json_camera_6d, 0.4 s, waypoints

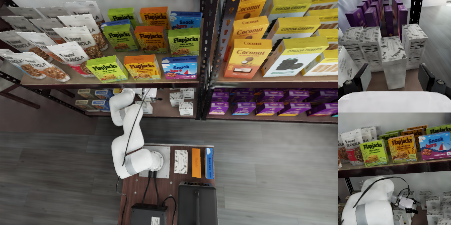R -53 -156 1282, 97 19 18, -14 96 -25, 84. Camera 1346, -15 -32 -93
{"arm": {"position": [-0.053, -0.156, 1.282], "rotation": [0.216, -0.222, -0.951, -0.139, 0.957, -0.255], "gripper": 0.084}}

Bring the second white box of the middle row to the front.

{"arm": {"position": [-0.053, -0.165, 1.288], "rotation": [0.260, -0.212, -0.942, -0.150, 0.955, -0.256], "gripper": 0.087}}
